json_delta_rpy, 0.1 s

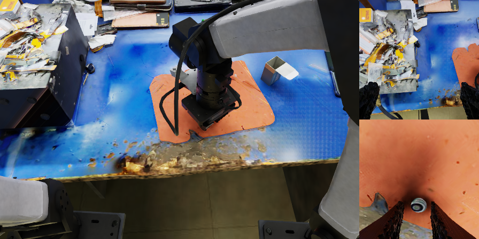R 246 -32 16, 1 0 -100, 63 -78 0, 33. L 275 273 318, 49 -1 -87, 0 -100 1, 94. Camera -82 -3 545, 53 6 -85, 6 -100 -3

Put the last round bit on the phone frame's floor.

{"right": {"position": {"x": -0.9, "y": -0.4, "z": 0.7}, "rotation": {"roll": -0.1, "pitch": -0.1, "yaw": 0.0}}}
